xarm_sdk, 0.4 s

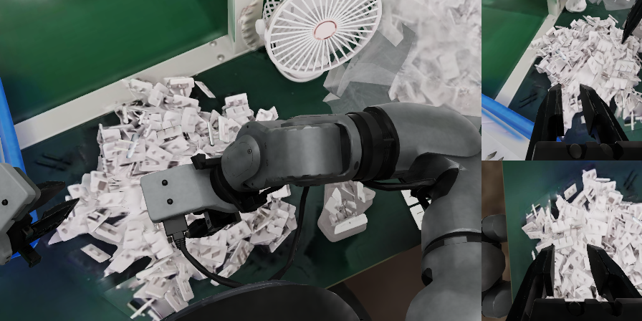R 208 28 110, -2 56 -83, 100 -5 -5, 37. L 277 154 123, 33 -72 -62, -91 -43 1, 21. Camera 96 1 737, 24 -9 -97, -35 -94 0
right.set_servo_cartesian([208.0, 28.3, 110.1, -176.4, -34.0, 85.4])
right.set_gripper_position(394)
left.set_servo_cartesian([277.4, 154.2, 122.8, 179.2, -52.0, -64.2])
left.set_gripper_position(222)

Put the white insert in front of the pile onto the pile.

right.set_servo_cartesian([223.7, -28.5, 121.8, -173.8, -44.8, 74.4])
right.set_gripper_position(381)
left.set_servo_cartesian([277.5, 154.1, 123.0, 179.1, -52.1, -64.2])
left.set_gripper_position(214)
